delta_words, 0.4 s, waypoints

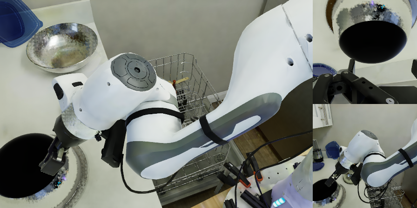R -245 561 310, -62 78 6, -9 0 -100, 88. Camera 759, 0 79 62, 100 0 0

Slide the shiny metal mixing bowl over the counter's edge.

R left 148 down 33 away 21 cw 1
